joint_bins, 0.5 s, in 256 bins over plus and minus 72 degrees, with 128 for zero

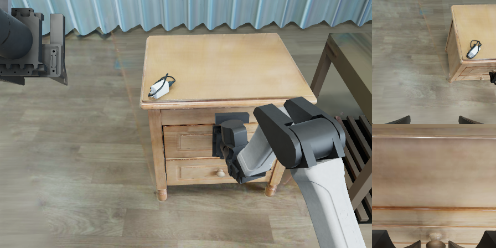R joints 18 142 69 49 15 7, 540 -129 228, 92 1 -40, 2 -100 0, 42. L joints -1 84 106 -67 0 0, 339 253 627, 71 -2 -71, -3 -100 0, 74. Camera -99 13 928, 73 -2 -69, -3 -100 0

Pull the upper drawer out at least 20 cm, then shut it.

129 125 122 130 128 128 0 128 128 128 128 128 128 255
